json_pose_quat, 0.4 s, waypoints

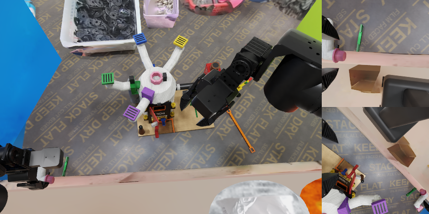R 404 -84 274, -12 36 -92, 67 71 20, 51. L 276 366 89, -1 -5 -100, -100 -9 2, 49. Camera 146 3 873, 42 0 -91, 0 -100 0
{"right": {"position": [0.404, -0.084, 0.274], "rotation": [0.121, -0.347, -0.917, -0.153], "gripper": 0.051}, "left": {"position": [0.276, 0.366, 0.089], "rotation": [0.023, 0.737, -0.675, 0.014], "gripper": 0.049}}

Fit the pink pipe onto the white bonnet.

{"right": {"position": [0.406, -0.099, 0.273], "rotation": [0.115, -0.286, -0.941, -0.141]}, "left": {"position": [0.269, 0.369, 0.070], "rotation": [-0.005, 0.706, -0.708, -0.006], "gripper": 0.051}}
